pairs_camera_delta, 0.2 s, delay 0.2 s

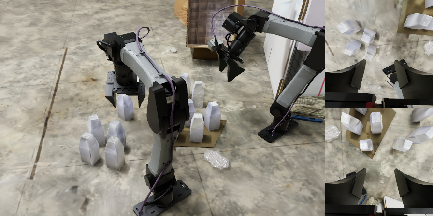R 261 -144 1241, -55 74 39, -25 -59 77, 78. L -122 -16 1030, -1 53 85, 100 -1 1, 78. Camera 836, 0 -81 -59

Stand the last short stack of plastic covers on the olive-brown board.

R: position x=+8 y=-2 z=+7 rotation rx=-2.2 ry=-1.4 rz=-2.4 grip=+1 | L: rotation rx=+0.0 ry=+0.1 rz=-0.1 grip=+1
